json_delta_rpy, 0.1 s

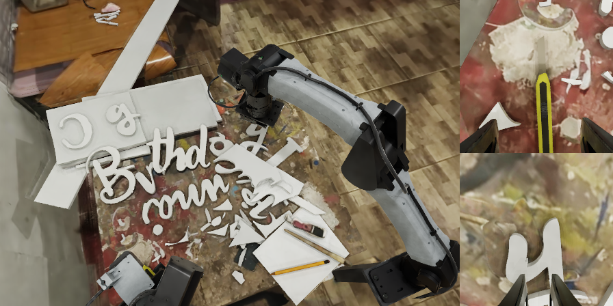R 467 -124 57, 11 -15 -98, -74 -67 2, 18. L 181 249 69, 45 24 -86, 45 -89 -1, 60. Camera 131 88 695, 39 -15 -91, -35 -94 0

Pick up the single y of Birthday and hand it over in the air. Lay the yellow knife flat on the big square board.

{"right": {"position": {"x": -0.3, "y": -0.9, "z": -1.7}, "rotation": {"roll": 0.0, "pitch": 0.3, "yaw": -0.1}, "grip": 0.22}, "left": {"grip": 0.60}}
